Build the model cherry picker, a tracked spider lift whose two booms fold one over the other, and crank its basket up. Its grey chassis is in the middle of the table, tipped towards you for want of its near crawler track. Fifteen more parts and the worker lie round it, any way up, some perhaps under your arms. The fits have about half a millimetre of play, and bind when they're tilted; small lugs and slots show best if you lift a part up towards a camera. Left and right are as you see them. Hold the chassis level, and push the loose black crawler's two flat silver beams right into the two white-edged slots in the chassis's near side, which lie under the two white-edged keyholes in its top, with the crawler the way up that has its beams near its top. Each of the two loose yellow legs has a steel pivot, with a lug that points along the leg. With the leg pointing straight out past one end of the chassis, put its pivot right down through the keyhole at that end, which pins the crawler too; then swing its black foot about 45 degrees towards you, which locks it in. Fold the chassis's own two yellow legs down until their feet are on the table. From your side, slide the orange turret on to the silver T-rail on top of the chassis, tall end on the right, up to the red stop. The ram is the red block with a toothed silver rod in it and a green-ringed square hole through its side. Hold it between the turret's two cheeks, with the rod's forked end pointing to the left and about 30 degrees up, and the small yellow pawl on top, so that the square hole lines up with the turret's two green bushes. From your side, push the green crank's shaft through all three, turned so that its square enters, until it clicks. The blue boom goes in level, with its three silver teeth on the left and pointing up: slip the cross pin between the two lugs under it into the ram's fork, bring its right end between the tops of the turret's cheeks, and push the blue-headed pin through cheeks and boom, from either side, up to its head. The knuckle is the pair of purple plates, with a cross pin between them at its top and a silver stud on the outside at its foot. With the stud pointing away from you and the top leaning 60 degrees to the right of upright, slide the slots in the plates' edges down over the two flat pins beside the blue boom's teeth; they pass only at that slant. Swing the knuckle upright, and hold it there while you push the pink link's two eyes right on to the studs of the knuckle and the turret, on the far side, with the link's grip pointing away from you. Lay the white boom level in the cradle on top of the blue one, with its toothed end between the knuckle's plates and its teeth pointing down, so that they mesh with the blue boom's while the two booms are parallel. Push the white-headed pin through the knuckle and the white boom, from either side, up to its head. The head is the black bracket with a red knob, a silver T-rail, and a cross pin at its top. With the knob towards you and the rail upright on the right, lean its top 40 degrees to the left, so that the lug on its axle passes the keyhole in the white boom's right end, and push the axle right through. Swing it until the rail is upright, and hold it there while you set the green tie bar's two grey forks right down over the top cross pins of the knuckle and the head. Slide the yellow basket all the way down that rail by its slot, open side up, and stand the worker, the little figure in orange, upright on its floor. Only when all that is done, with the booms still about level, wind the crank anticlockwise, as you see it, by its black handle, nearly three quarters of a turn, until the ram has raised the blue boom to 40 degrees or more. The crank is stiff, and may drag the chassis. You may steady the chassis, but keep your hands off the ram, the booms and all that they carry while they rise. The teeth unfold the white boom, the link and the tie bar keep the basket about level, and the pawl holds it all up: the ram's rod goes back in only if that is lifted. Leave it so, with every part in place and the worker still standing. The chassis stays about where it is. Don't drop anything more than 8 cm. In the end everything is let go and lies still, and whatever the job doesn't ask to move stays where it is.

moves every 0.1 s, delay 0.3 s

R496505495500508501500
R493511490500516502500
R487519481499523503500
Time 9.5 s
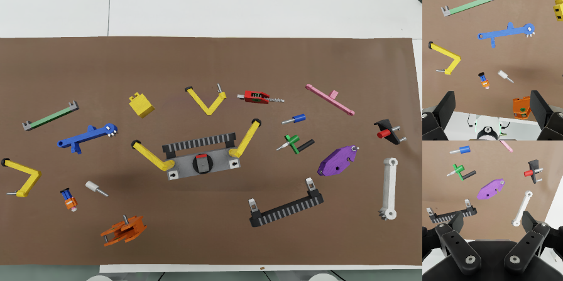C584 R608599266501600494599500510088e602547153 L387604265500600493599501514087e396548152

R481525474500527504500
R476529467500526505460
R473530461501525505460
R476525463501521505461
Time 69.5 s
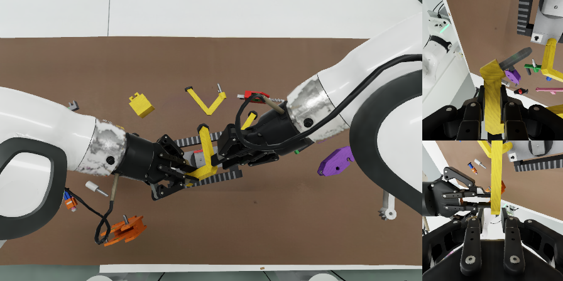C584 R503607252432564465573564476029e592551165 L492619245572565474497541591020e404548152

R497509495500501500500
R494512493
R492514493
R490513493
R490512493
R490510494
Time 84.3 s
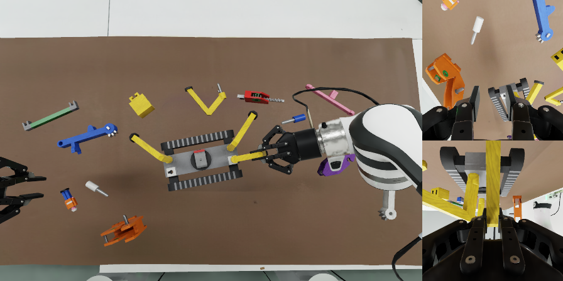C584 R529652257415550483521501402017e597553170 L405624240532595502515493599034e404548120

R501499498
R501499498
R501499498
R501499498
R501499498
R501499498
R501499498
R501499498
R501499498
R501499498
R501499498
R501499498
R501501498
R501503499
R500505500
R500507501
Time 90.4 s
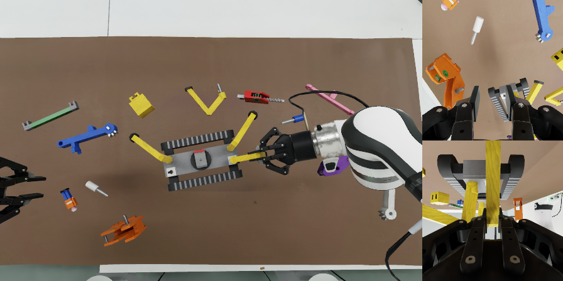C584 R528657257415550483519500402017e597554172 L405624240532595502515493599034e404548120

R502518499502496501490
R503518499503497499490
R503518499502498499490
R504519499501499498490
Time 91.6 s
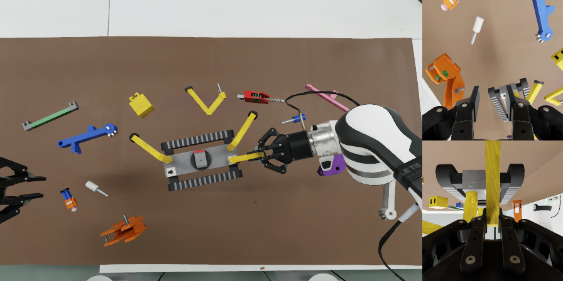C584 R529662257414549482520499402017e597556176 L405624240532595502515493599034e404548120

R503509499
R502508499
R502508499
R502506497500505500490
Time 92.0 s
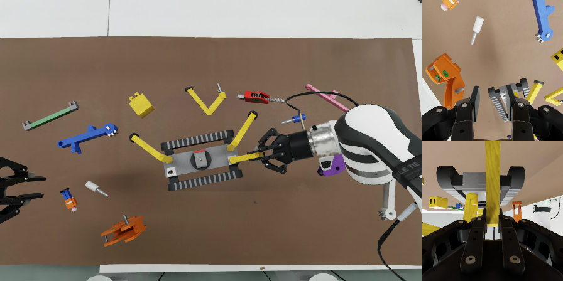C584 R529663257415549482521500402017e597556176 L405624240532595502515493599034e404548120

R502505495500512502490
R502505492500518502490
R502505489501522500490
R503505486500523498490
R502505486500524496490
R501505486500524496490
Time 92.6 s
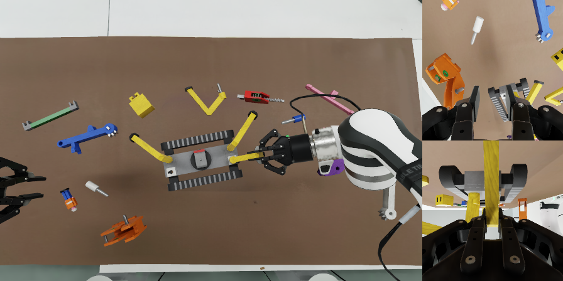C584 R529662257411545492509500400017e597554172 L405624240532595502515493599034e404548120

R501505486500524496490
R500505486500524496490
R499505486500523496490
R499505487499523497490
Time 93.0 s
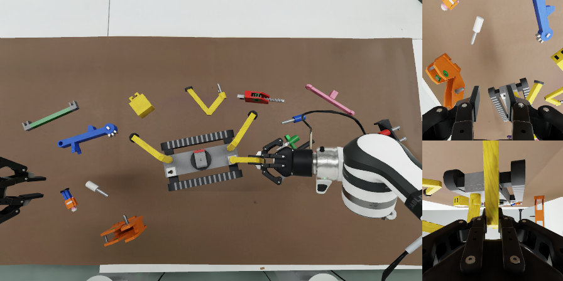C584 R529663254411544512486500401017e597550163 L405624240532595502515493599034e404548120

R498504487499523497490
R498504488499522497490
R497504488499522497490
R497504488499521498490
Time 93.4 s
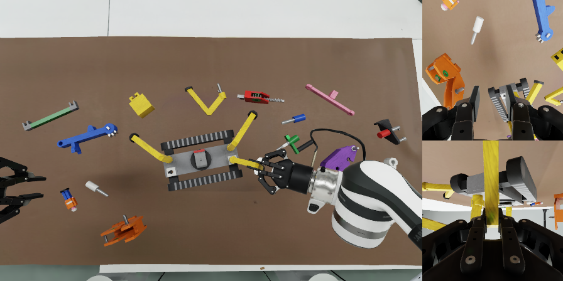C584 R528663252417545533463500407017e595547152 L405624240532595502515493599034e404548120

R496504489499521498490
R497504491499514499490
R499504493498508499490
R500504495498503500490
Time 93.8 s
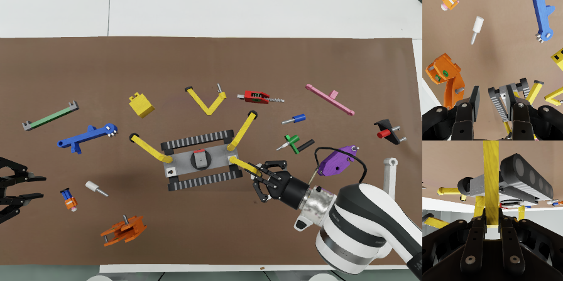C584 R527663249428546551443501418017e594546145 L405624240532595502515493599034e404548120

R500503496
R500503496
R500503496
R500503496
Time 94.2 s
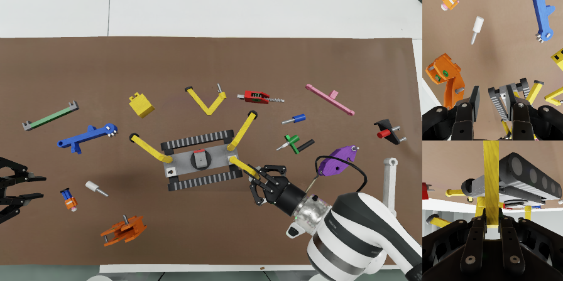C584 R527663249431547555438501421017e594546143 L405624240532595502515493599034e404548120

R500503496
R500503496
R500502497499501500490
R500500499500500500490
R500500499500500500514
R500500499500500500514
R500500499500500500514
R500499499500500500508
R498496501
R498495502
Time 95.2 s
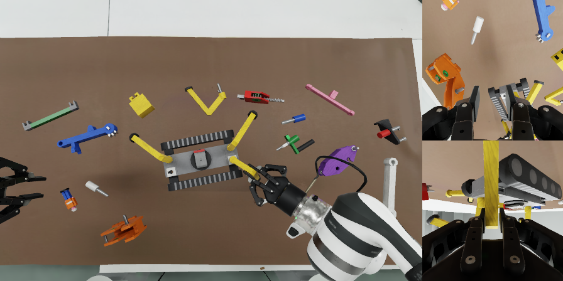C584 R527664248431547555438501422031e594546143 L405624240532595502515493599034e404548120

R498495502
R499495502
R499495502
R499495502
R499495502
R506492496
R513488490
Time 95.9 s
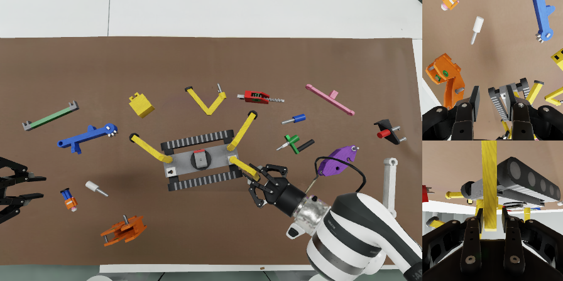C584 R527664248431547555438501421031e593546143 L405624240532595502515493599034e404548120

R524481481
R535474473501499500500
R534465472506495497500
R529458475512492494500
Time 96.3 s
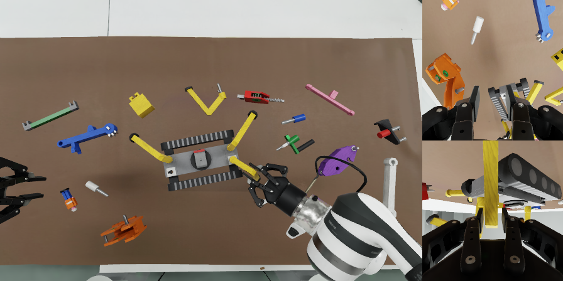C584 R528662248431547555438502421031e594546140 L405624240532595502515493599034e404548120

R519461481515488491500
R512467485515485489500
R508476492514483487500
R506481497514483486500
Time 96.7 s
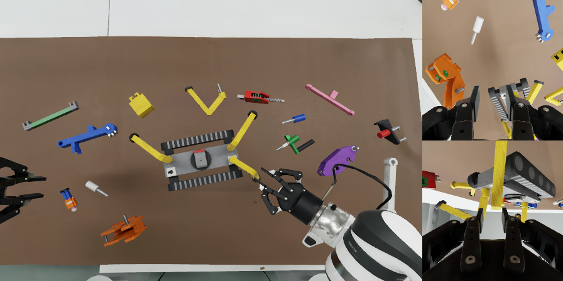C584 R535652244430546555444513418031e598545128 L405624240532595502515493599034e404548120

R504484502513483486500
R501484507514482486500
R498484511514482486500
R496485514513481486500
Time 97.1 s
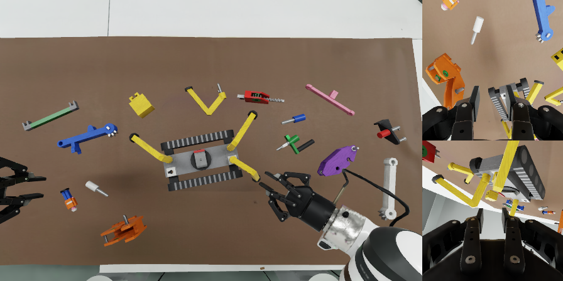C584 R535646243428548550462532413031e599546121 L405624240532595502515493599034e404548120

R494488516512481485509
R492491519512481485509
R490496522511480485509
R488500524510480485500
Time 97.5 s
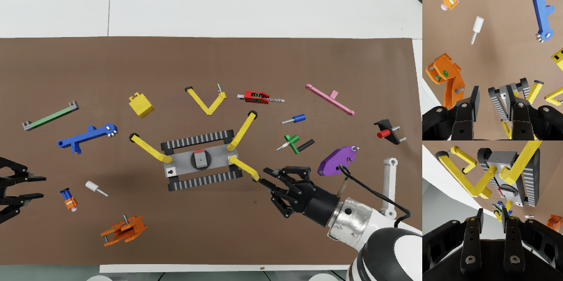C584 R533639246427552544484549414031e599546121 L405624240532595502515493599034e404548120

R486504527509479485500
R485506529509479485500
R484507531509479485500
R484508531509479485500
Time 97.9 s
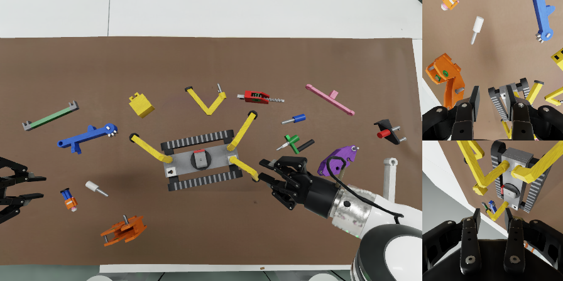C584 R530635250428558538508561421040e598546125 L405624240532595502515493599034e404548120

R483509532509479485500
R482510532509479485500
R482511533509479485500
R482512533509479485500
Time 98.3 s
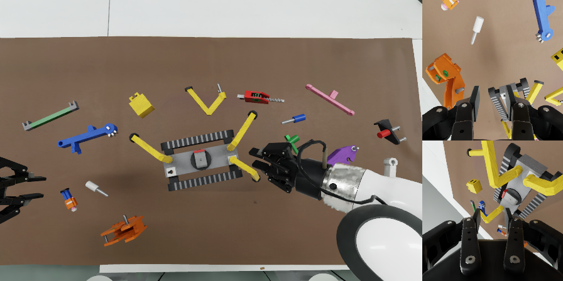C584 R524634258431565531533567433040e596545135 L405624240532595502515493599034e404548120

R482513534509479486500
R482514534509479486500
R483516535509479486500
R483518535509479486500
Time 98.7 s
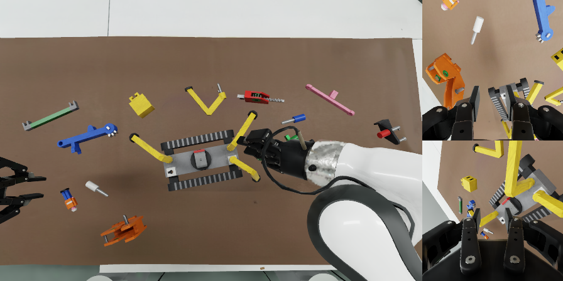C584 R518634266435572525555567451040e594546145 L405624240532595502515493599034e404548120

R482519534509478486500
R482520533509478485500
R481521533509479485500
R481522532509479485500
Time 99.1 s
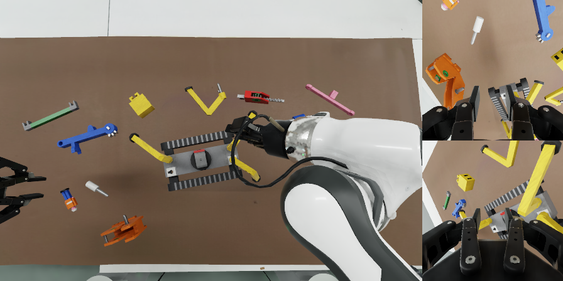C584 R512636274441578522573562472040e591549156 L405624240532595502515493599034e404548120

R481524531509479485500
R482526531509479485500
R484528531509480485500
R486529531510480484500
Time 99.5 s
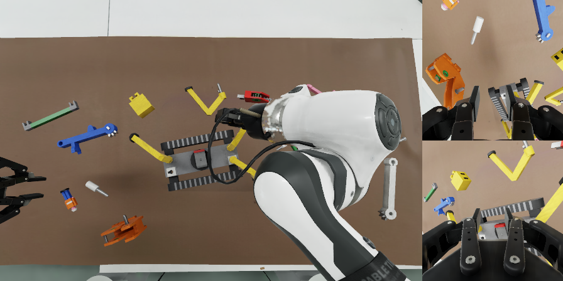C584 R506639282449584520585553496040e589553167 L405624240532595502515493599034e404548120

R488531530510480484500
R489532529510480483500
R490533527509481482500
R492534526509481482500
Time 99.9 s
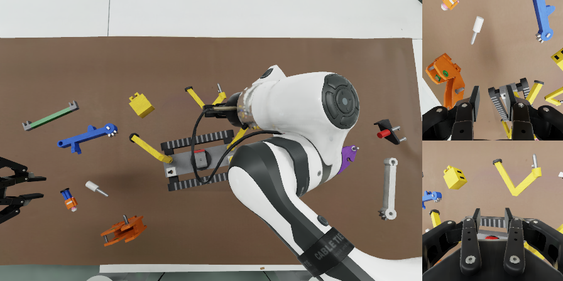C584 R500644289457588521590539519040e585558176 L405624240532595502515493599034e404548120

R493536525509481482500
R495537524509481481500
R497541522509481481500
R497543521509482480500
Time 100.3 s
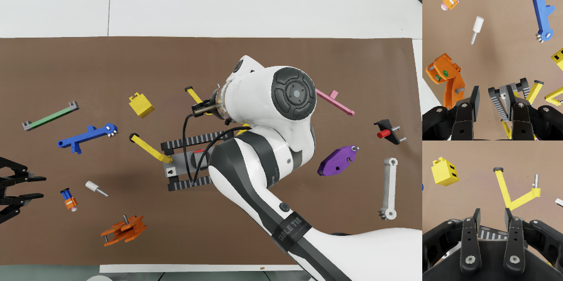C584 R496650294467591524589522541040e580564182 L405624240532595502515493599034e404548120

R499544518505487484500
R501541516502492488500
R504536514500495492500
R507531514500497493500
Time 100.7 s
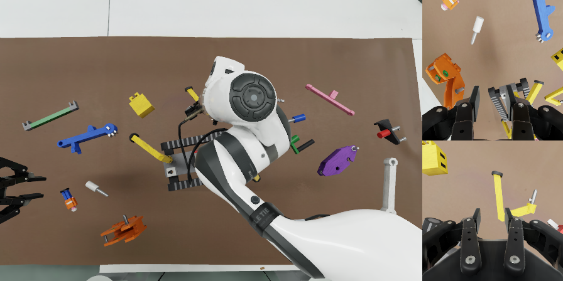C584 R493659298477593527581503558040e575570187 L405624240532595502515493599034e404548120

R508527512500498494500
R508523510500499494500
R507522509500499495500
R507521508500499495500
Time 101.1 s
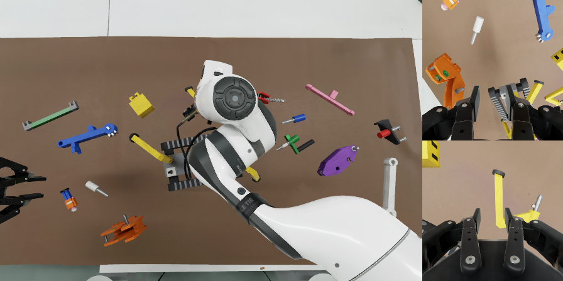C584 R492667300479594526579501561040e572574190 L405624240532595502515493599034e404548120

R507522508500499495500
R507522509500499495500
R507519509501500495500
R507516508501500495500
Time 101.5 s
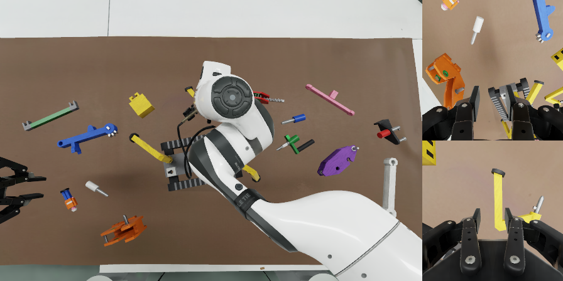C584 R491669301479594526578500562040e571576192 L405624240532595502515493599034e404548120

R507514507501500495500
R507513507501500496500
R508512507500500496500
R508513507500501496500
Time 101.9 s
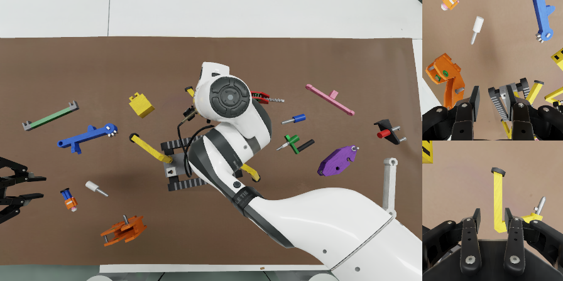C584 R491671301480595526578500563040e571577192 L405624240532595502515493599034e404548120

R507511506500501496500
R504508504
R501504501
hold
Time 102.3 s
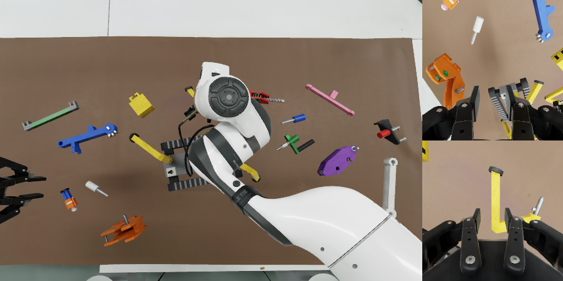C584 R493673302482595526577497563040e571578193 L405624240532595502515493599034e404548120

R500498499
R501498499
R501498499
R502499499
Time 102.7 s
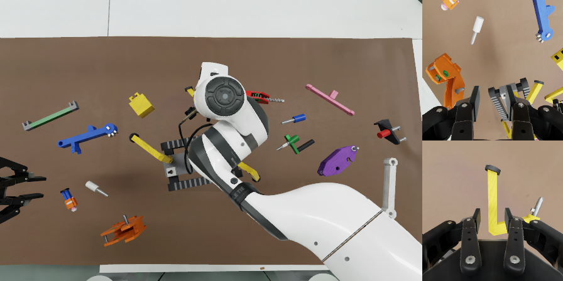C584 R493675303484595526578496563040e570580194 L405624240532595502515493599034e404548120

R501499499
R501499499
R501499498
R501499498
R501499498
R501499498
R501499498
R501499498
R501499498
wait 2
R499508501
R498515503
R497521504
R496524506
R494524508
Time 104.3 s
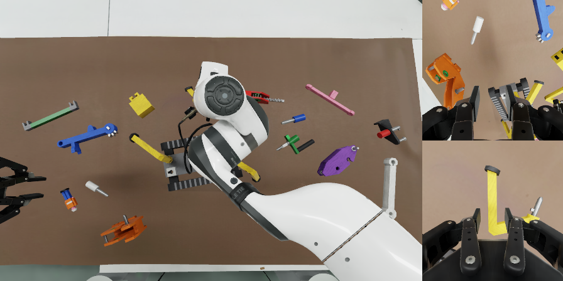C584 R493675303484595526578496562040e570580194 L405624240532595502515493599034e404548120

R493521510
R492518512
R491516513
R491515514
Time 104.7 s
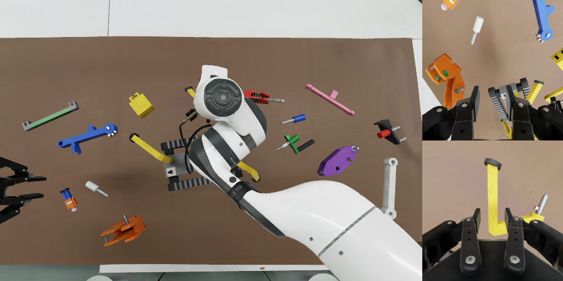C584 R493680302485596524578496562040e569582195 L405624240532595502515493599034e404548120

R490515514
R491512514
R491510513
R492508512
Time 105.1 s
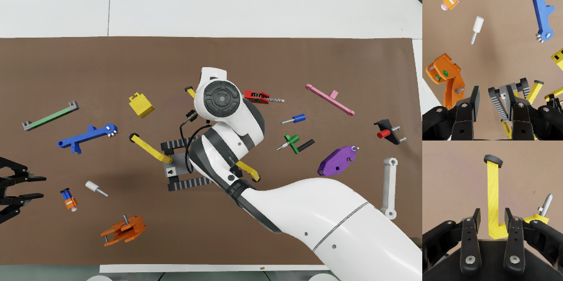C584 R493683303485596524578496562040e569583196 L405624240532595502515493599034e404548120

R492506512
R492506511
R493506510
R495505507
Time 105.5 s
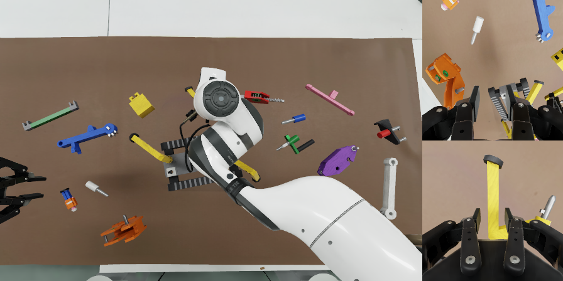C584 R493684303485596525578496562040e568585196 L405624240532595502515493599034e404548120

R497503504
hold
R501498500
R501497499
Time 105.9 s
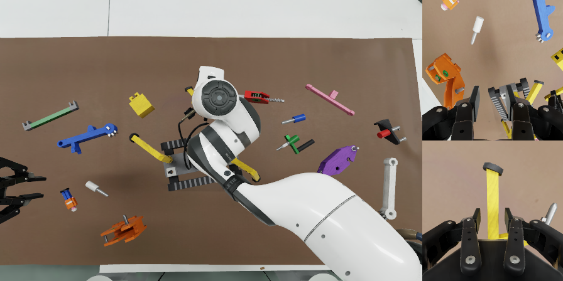C584 R491686306484595526578496562040e567587197 L405624240532595502515493599034e404548120

R502498498
R502499497
R502499497
R502499497
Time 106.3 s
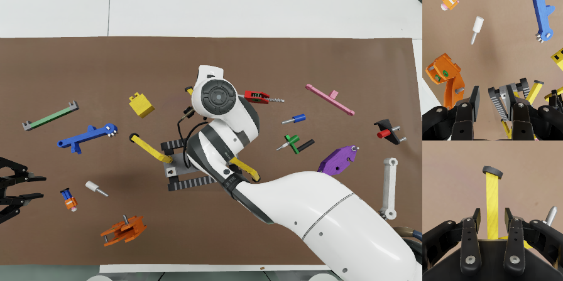C584 R491685306483595526578496562040e567588198 L405624240532595502515493599034e404548120

R502499497
R502499497
R502499497
R502499497
R502499497
R502499497
R502499497
R502499497
R502499498
R501499499
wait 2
R501501500500500500460
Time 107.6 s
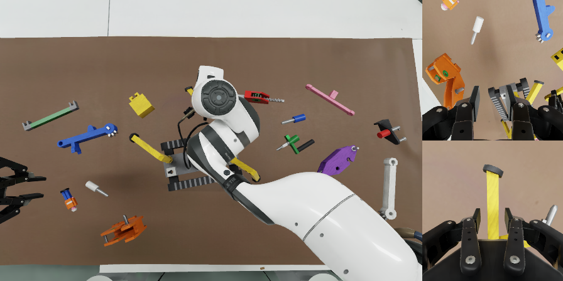C584 R491685306484595526578496562040e567587197 L405624240532595502515493599034e404548120

R501501500500500500460
R500500500500500500460
R500500500500500500476
R500499501500500501483
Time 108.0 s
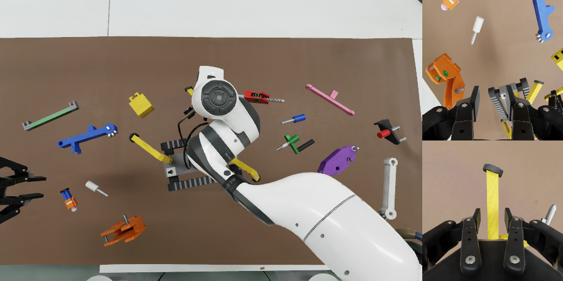C584 R491685306484595526578496562025e567587197 L405624240532595502515493599034e404548120

R500499501500500501483
R500499501500500501483
R499499500
R499499500
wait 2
R499497500
R498495500
R498488500
R498482499
R498472498
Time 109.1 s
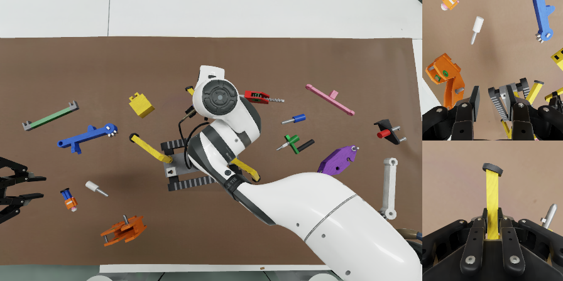C584 R492685306484595526578496562017e567587197 L405624240532595502515493599034e404548120

R499466497
R500473497
R500484497
R499495497
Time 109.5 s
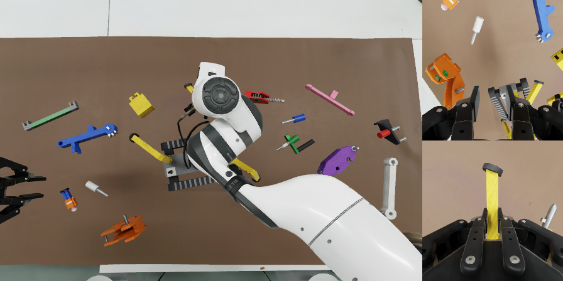C584 R491678307483595528578496562017e568585196 L405624240532595502515493599034e404548120

R498502497
R498504497
R498503498
R498502499
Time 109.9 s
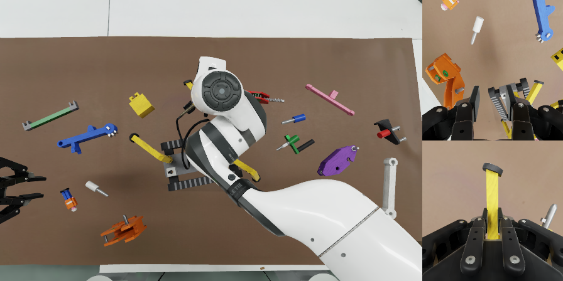C584 R492673306484595528578495562017e569582195 L405624240532595502515493599034e404548120

R497502500
R497501501
R497501501
R497501502
